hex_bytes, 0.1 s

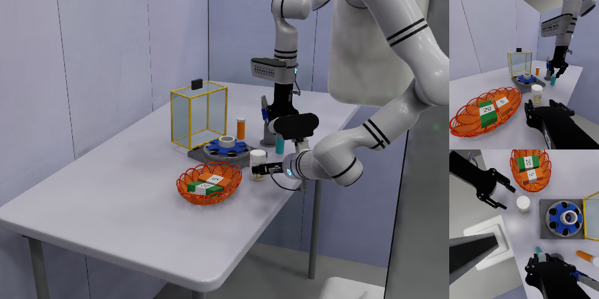R 154 524 1363, -1 100 0, -75 -1 67, 26. L 106 540 1166, -31 43 85, 94 0 35, 56. Camera 592, 0 39 92, 100 -1 0

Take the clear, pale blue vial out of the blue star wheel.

7FF7FA8067F57FD7FF4F7800800800800800800214
